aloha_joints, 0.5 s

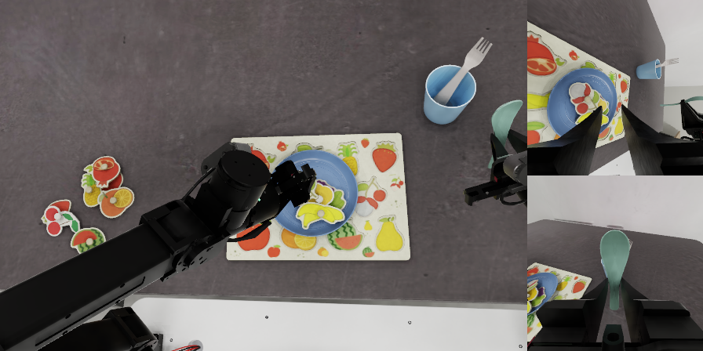R joints 13 46 21 1 -5 -2, 293 -223 152, 87 27 -41, 30 -95 0, 19. L joints -45 74 36 -4 2 -66, 248 52 97, 50 -54 -67, 16 -71 69, 30. Camera -3 1 842, 33 14 -93, 4 -99 -13
[-0.782, 1.284, 0.620, -0.074, 0.041, -1.154, 0.34, 0.226, 0.795, 0.365, 0.020, -0.079, -0.043, 0.22]

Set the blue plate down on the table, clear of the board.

[-0.660, 1.057, 0.392, -0.162, 0.174, -1.346, 0.35, 0.281, 1.346, 0.713, 0.248, -0.024, -0.011, 0.00]
